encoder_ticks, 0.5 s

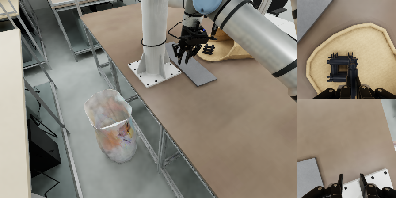R joints -22 -87 150 -111 75 -141, -10 -238 199, -8 0 -100, -93 36 7, 33. L joints -30 -149 -80 -84 -107 165, 442 -38 114, 0 1 -100, 82 58 0, 12. Camera -474 -682 634, 34 57 -75, 85 -52 -2
1792,1060,3759,785,2906,445,33,1710,355,1138,1094,826,3930,12

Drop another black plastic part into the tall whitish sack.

1792,1060,3759,785,2906,445,33,1709,355,1133,1096,827,3929,0
